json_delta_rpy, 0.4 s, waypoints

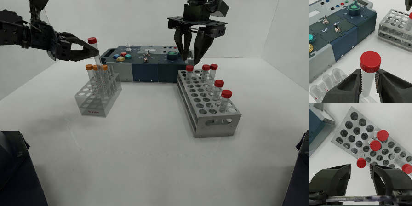R 312 -85 148, -1 0 -100, -77 -64 1, 33. L 293 175 179, 55 -74 -40, -80 -60 0, 14. Camera -117 8 313, 80 2 -60, 1 -100 -2

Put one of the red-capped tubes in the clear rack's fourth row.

{"right": {"position": {"x": -0.8, "y": -0.7, "z": -6.0}, "rotation": {"roll": -0.1, "pitch": 0.2, "yaw": 0.0}}, "left": {"position": {"x": -3.1, "y": -0.7, "z": -25.6}, "rotation": {"roll": 0.9, "pitch": 1.1, "yaw": -0.4}, "grip": 0.00}}
